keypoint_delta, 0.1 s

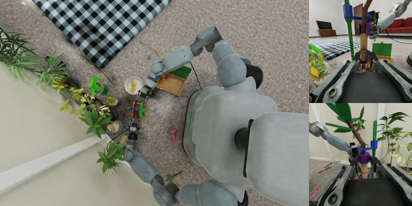R -125 936 19, -47 -1 -88, -88 0 47, 33. L -130 995 -2, 16 0 99, 99 1 -16, 19. Camera 1251, -1 100 6, 100 1 0

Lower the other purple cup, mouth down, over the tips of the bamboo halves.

R500507500494499503506499497 L500500500493500501507500499
